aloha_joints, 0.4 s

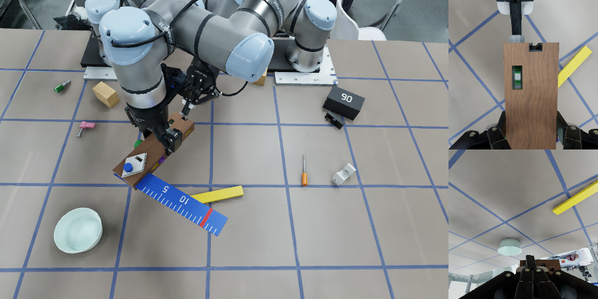R joints 131 -82 116 -139 -135 -109, 435 -70 225, 58 -42 -70, 58 81 0, 0. L joints -122 -123 -64 -82 91 184, 543 -127 231, 2 -1 -100, 58 81 0, 63. Camera 891 -2 803, -51 5 -86, 1 100 5
[-2.138, -2.152, -1.113, -1.433, 1.587, 3.208, 0.72, 2.288, -1.430, 2.028, -2.422, -2.351, -1.899, 0.00]

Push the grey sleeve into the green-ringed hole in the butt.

[-2.138, -2.152, -1.113, -1.433, 1.587, 3.208, 0.26, 2.276, -1.430, 2.030, -2.435, -2.347, -1.915, 0.00]
